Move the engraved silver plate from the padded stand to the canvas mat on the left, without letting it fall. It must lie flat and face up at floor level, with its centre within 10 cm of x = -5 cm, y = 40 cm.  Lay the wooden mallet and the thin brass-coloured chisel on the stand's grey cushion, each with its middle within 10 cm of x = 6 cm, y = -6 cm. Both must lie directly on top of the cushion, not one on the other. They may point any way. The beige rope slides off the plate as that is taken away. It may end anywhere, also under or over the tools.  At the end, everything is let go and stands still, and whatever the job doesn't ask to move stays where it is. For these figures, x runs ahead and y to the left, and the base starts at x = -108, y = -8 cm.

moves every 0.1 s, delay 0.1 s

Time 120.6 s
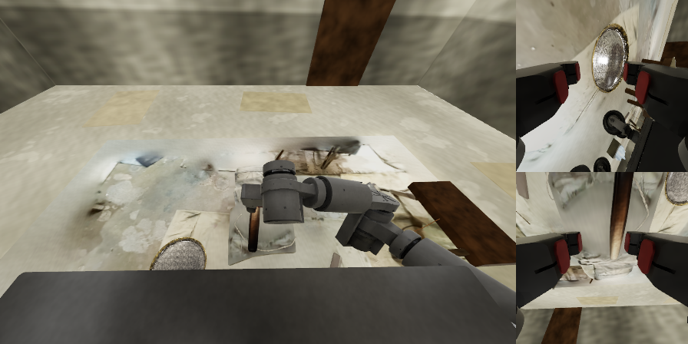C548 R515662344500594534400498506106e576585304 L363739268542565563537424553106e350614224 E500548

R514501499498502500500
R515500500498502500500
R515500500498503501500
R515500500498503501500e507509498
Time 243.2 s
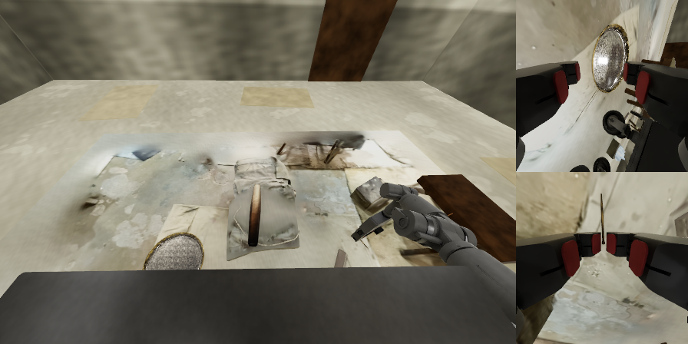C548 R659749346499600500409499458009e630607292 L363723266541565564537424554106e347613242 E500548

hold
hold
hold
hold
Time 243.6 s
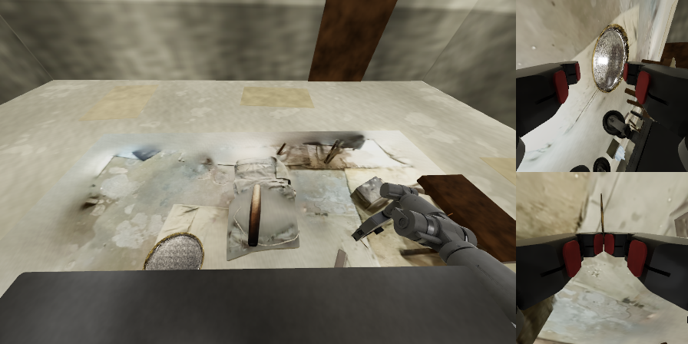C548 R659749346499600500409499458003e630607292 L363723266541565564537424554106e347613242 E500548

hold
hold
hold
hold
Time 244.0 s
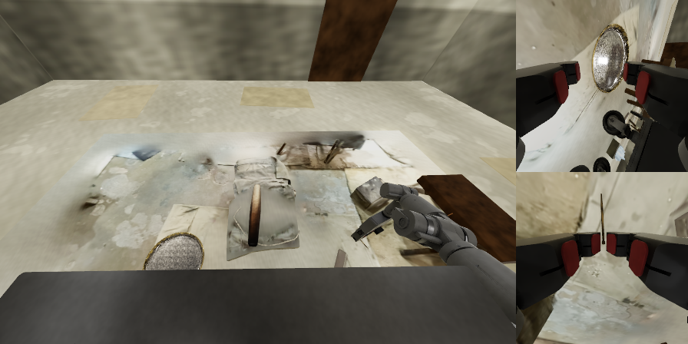C548 R659749346499600500409499458010e630607292 L363723266541565564537424554106e347613242 E500548

hold
hold
hold
hold
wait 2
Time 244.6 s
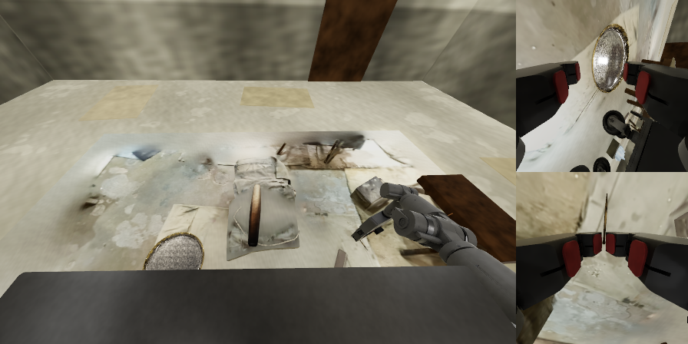C548 R659749346499600500409499458003e630607292 L363723266541565564537424554106e347613242 E500548

hold
hold
hold
hold
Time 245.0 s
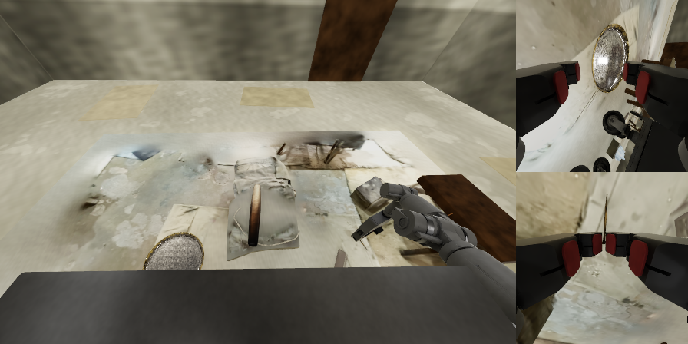C548 R659749346499600500409499459004e630607292 L363723266541565564537424554106e347613242 E500548

hold
hold
hold
hold
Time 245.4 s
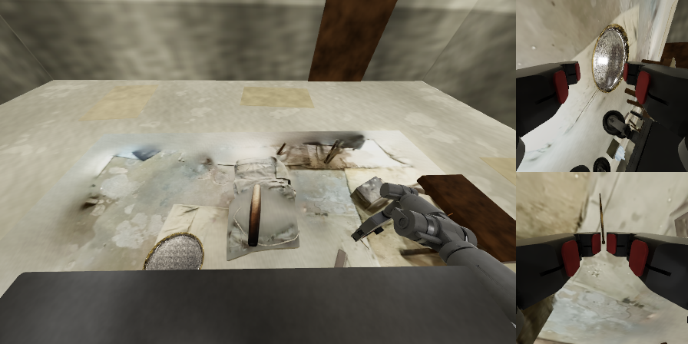C548 R659749346499600500409499458011e630607292 L363723266541565564537424554106e347613242 E500548

hold
hold
hold
hold
hold
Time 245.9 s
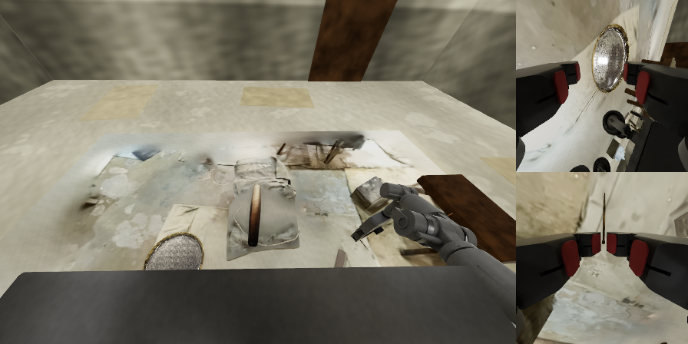C548 R659749346499600500409499458003e630607292 L363723266541565564537424554106e347613242 E500548

hold
hold
hold
hold
hold
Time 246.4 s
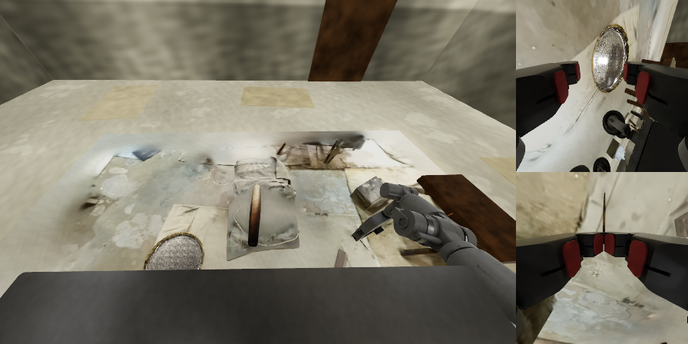C548 R659749346499600500409499458003e630607292 L363723266541565564537424554106e347613242 E500548

hold
hold
hold
hold
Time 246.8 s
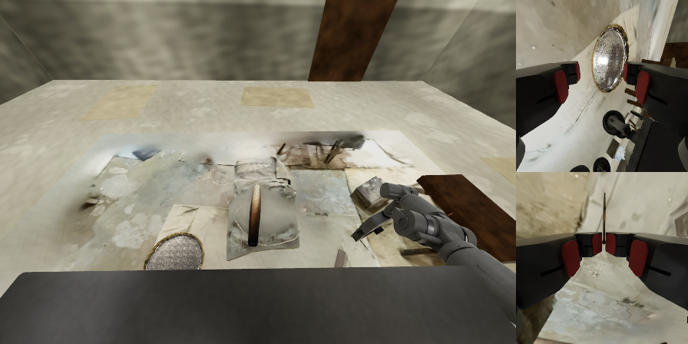C548 R659750346499600500409499458008e630607292 L363723266541565564537424554106e347613242 E500548

hold
hold
hold
hold
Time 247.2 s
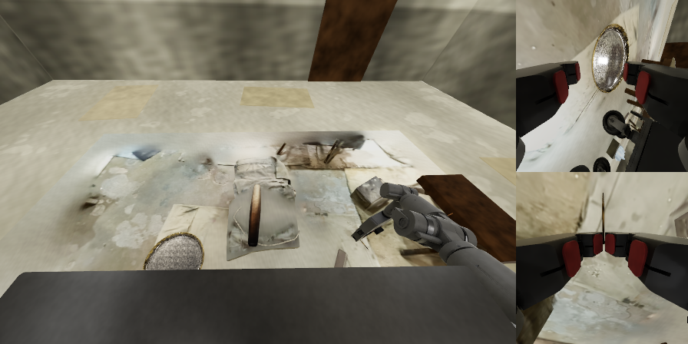C548 R659749346499600500409499458003e630607292 L363723266541565564537424554106e347613242 E500548

hold
hold
hold
hold
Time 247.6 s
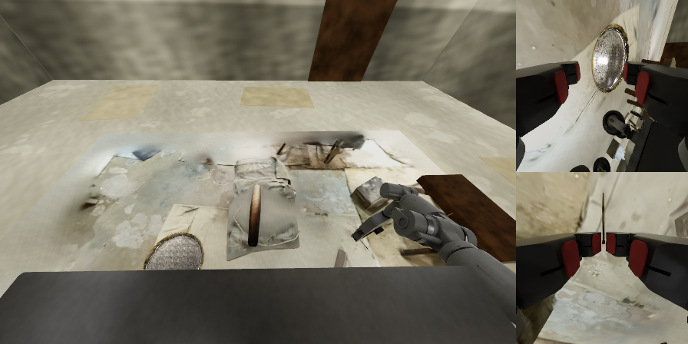C548 R659749346499600500409499458010e630607292 L363723266541565564537424554106e347613242 E500548

hold
hold
hold
hold
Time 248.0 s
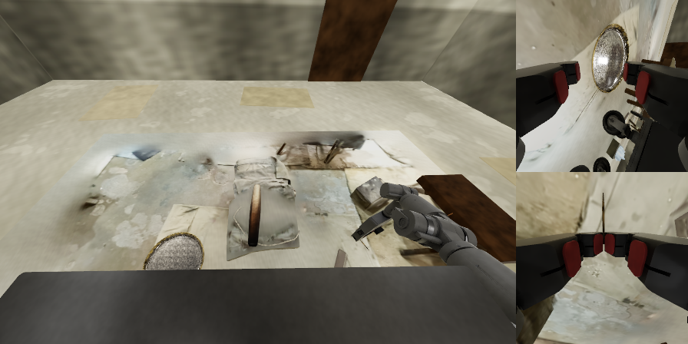C548 R659749346499600500409499458005e630607292 L363723266541565564537424554106e347613242 E500548

hold
hold
hold
hold
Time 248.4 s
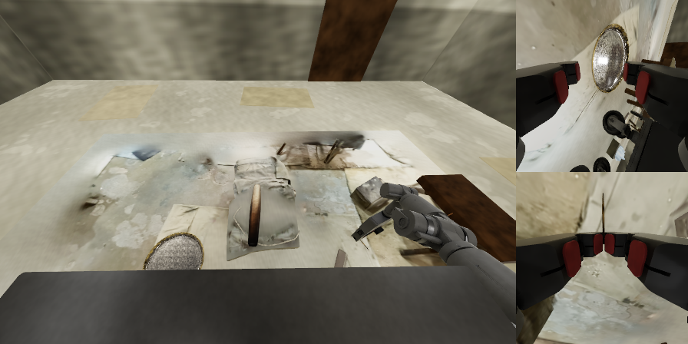C548 R659749346499600500409499458003e630607292 L363723266541565564537424554106e347613242 E500548

hold
hold
hold
hold
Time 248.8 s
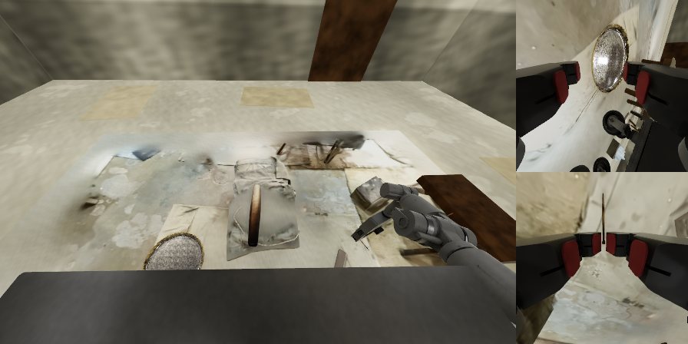C548 R659749346499600500409499458004e630607292 L363723266541565564537424554106e347613242 E500548

hold
hold
hold
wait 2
R500500500500500500496
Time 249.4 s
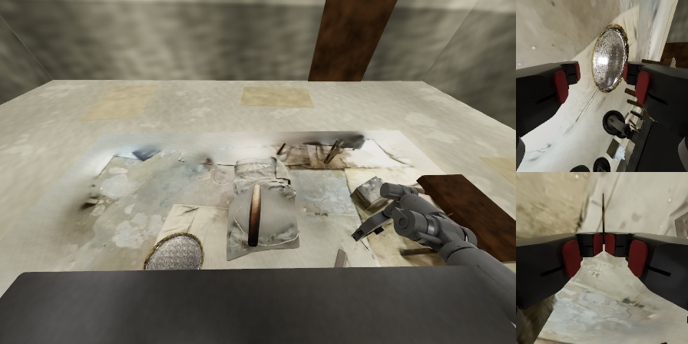C548 R659750346499600500409499459008e630607292 L363723266541565564537424554106e347613242 E500548

R500500500500500500495
hold
hold
hold
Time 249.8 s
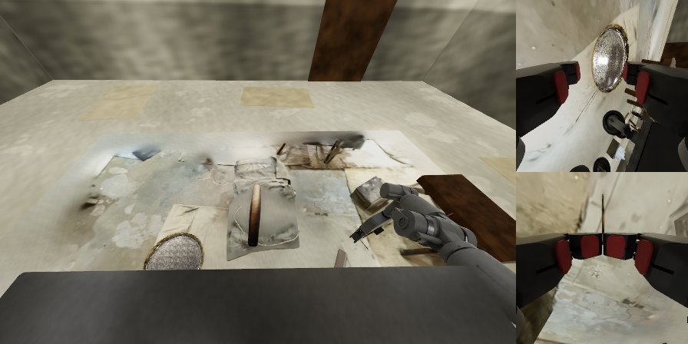C548 R659750345499600499409499459000e630608291 L363723266541565564537424554106e347613242 E500548

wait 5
R501498498
R502495497
R503493495
R502493493
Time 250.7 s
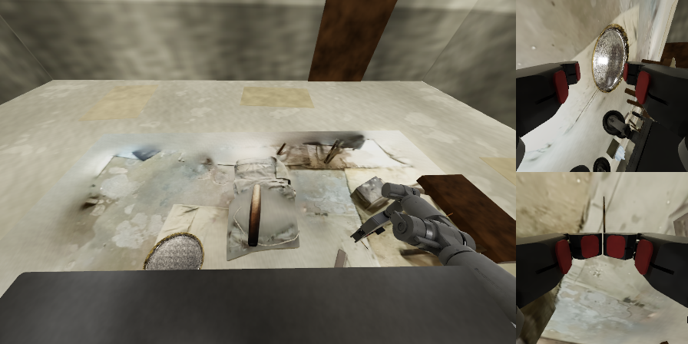C548 R660748345499600500409499459000e629610288 L363723266541565564537424554106e347613242 E500548

R501496493500500500510
R501499494500500500510
R501501496500500500508
hold
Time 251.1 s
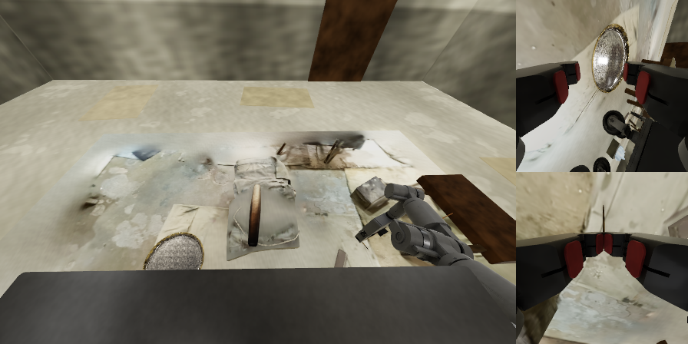C548 R661746342500600500409500459003e629614285 L363723266541565564537424554106e347613242 E500548

R500500500500500500507
R499502500500500500507
R499504500
R500503500
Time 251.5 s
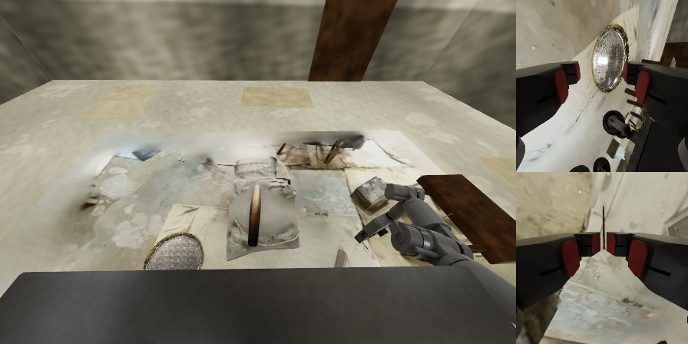C548 R660747342500600500409500459015e629614285 L363723266541565564537424554106e347613242 E500548

R501503500
R500503501
hold
R501501500500500500507
